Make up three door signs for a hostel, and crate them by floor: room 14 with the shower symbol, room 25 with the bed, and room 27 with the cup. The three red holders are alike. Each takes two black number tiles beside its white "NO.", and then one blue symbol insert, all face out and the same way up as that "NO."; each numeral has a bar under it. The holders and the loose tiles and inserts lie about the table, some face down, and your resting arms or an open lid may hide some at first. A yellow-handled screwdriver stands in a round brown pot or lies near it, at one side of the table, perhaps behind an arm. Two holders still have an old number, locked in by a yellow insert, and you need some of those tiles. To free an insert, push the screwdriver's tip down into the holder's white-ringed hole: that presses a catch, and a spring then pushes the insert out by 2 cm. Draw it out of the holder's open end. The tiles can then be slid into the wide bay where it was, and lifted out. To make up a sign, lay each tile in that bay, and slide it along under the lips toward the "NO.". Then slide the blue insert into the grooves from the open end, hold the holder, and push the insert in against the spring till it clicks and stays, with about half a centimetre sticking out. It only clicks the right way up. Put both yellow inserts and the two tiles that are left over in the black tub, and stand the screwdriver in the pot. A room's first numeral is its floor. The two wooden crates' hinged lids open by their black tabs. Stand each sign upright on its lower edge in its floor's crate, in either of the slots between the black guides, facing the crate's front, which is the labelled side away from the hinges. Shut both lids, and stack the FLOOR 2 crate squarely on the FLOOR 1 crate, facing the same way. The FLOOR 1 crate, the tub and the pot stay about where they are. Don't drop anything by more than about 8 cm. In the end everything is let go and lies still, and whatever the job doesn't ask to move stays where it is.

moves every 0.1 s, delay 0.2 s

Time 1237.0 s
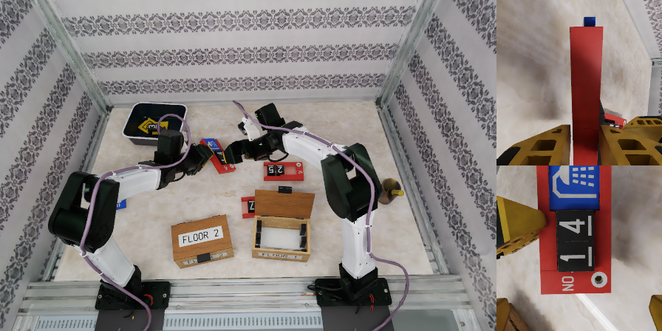C556 R484695384427568511562559551091 L464698390556557561558421520016

R498508492497500498500
R498508492497500498500
R498508492497501499500
R499508493497501498500
R500508493497501498500
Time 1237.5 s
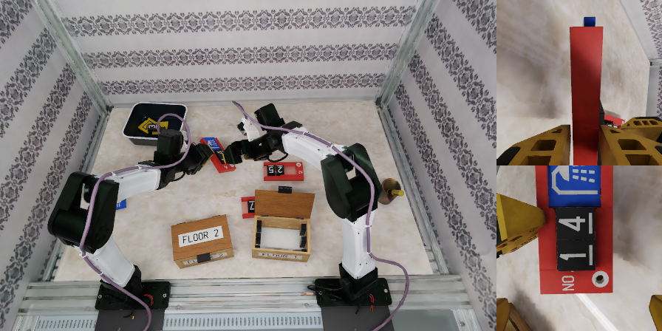C556 R484695384427568511562559552091 L465697390556556561558421519016

R500508494497501498500
R502508495497501498500
R503506498
R502504499
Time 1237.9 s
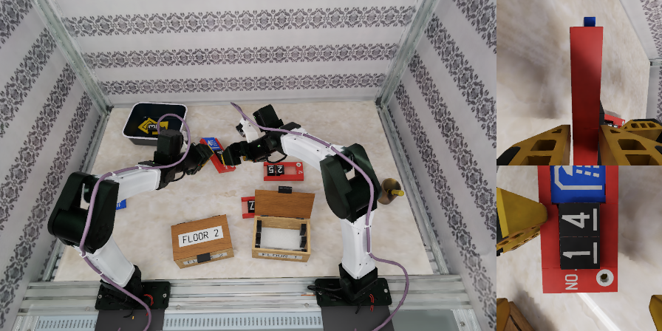C556 R483696382427568509562559551091 L464697390556556561558421519016

R502503500
R502502500
R502502500
R502502500
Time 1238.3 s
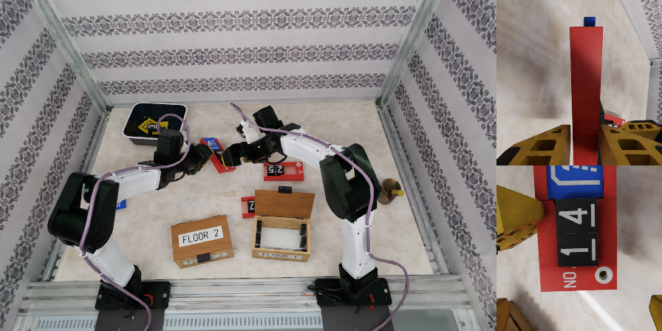C556 R484696382428568509563559550091 L464697390556556561558421519016

R501501499
R501501499
hold
hold
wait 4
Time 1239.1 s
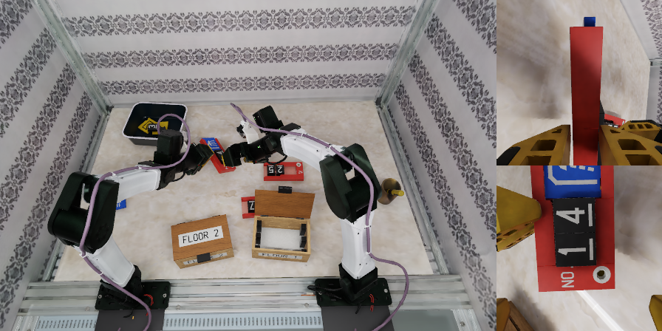C556 R484697382428569510563559550091 L464697390556556561558421519016

hold
R493503503501500501500
R487506506503500503500
R482510506503500503500
R480514506503499502500
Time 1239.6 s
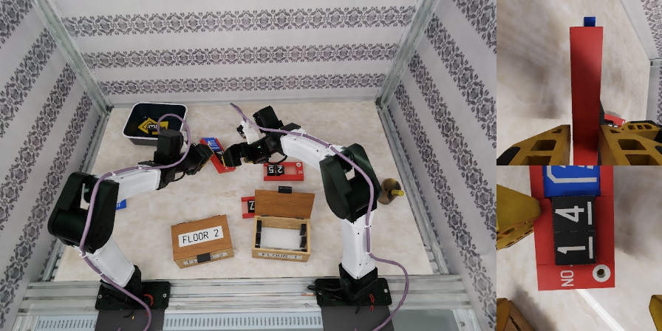C556 R484697382428569509564559549091 L464697390556556561558421519016

R481518506
R485519507
R488514508
R489510509503500502500
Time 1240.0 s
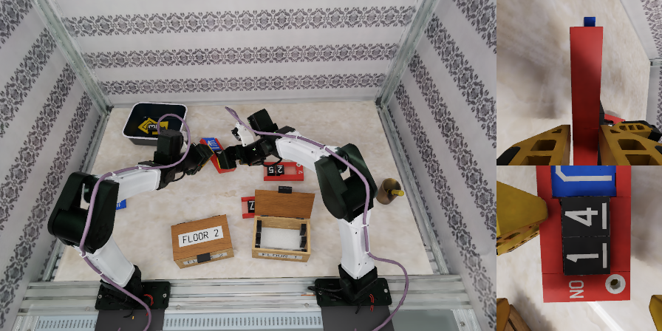C556 R480699381428569509563560550091 L464697390556556561558421519016

R488510508503500502500
R488513507
R487515506501499501500
R489514506
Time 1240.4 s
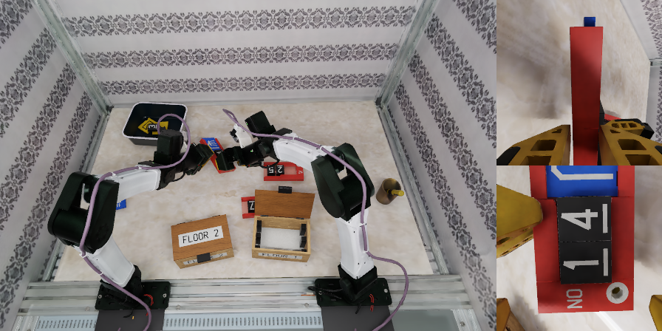C556 R478701381428568509563560550091 L464697390556556561558421519016

R491511507
R492506508
R492503509503500502500
R492503509503500502500
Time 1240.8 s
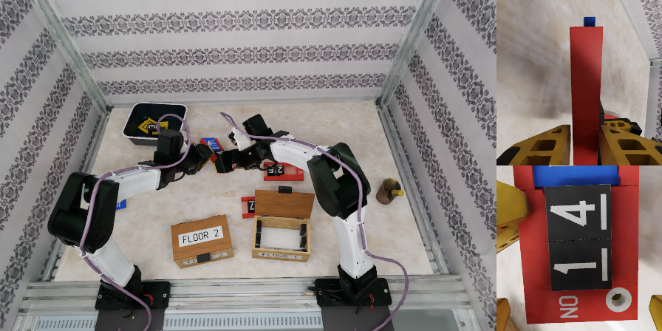C556 R477704380428569508563560549091 L464697390556556561558421519016

R492502509503500502500
R493502508503500502500
R494498506503500501500
R496495505503500501500
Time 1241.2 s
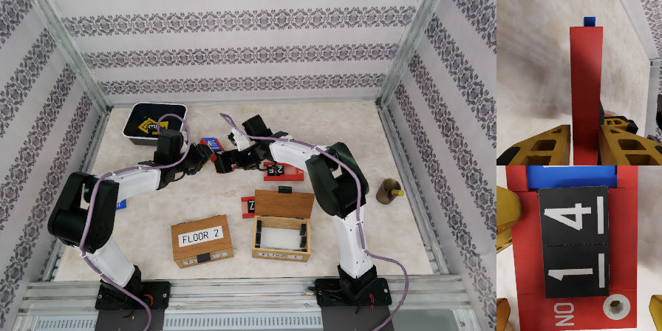C556 R476706381428569508563560550091 L464697390556556561558421519016

R498494504
R500497502
hold
hold
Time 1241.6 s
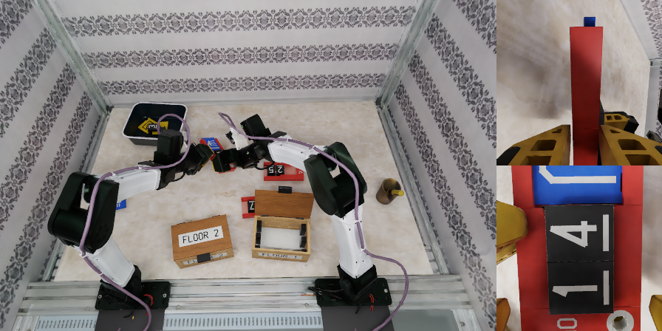C556 R475704383427568510562559551091 L464697390556556561558421519016

hold
R501501499499500500469
R501501499499500500469
R501501499499499500484
R501500499499499500490
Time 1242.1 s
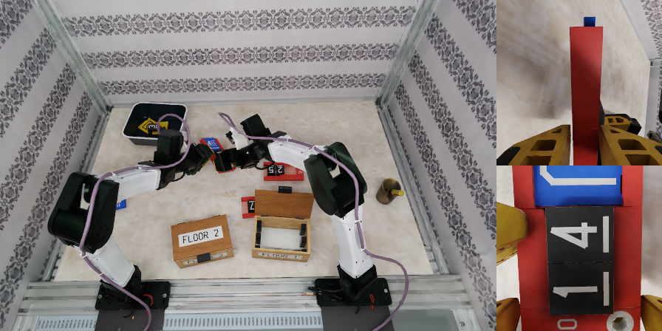C556 R475704383427568510562559551070 L464697390556556561558421519016

R501500499499499500490
R500500499499499500490
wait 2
L500500500500500500522
L500501500500501500522
